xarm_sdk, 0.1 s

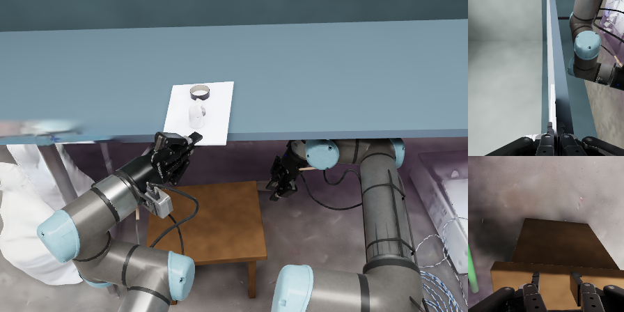R 589 -257 344, 4 46 -89, -99 10 0, 40. L 470 -34 721, 53 -85 0, 1 0 -100, 5. Camera -109 38 1233, 69 -18 -70, -28 -96 -3
right.set_servo_cartesian([588.5, -256.9, 344.5, 179.8, 27.3, -96.1])
right.set_gripper_position(384)
left.set_servo_cartesian([469.7, -34.1, 720.5, -89.9, 0.4, -147.9])
left.set_gripper_position(49)

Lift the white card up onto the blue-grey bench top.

right.set_gripper_position(378)
left.set_servo_cartesian([469.6, -35.1, 715.5, -90.0, 0.3, -148.2])
left.set_gripper_position(3)
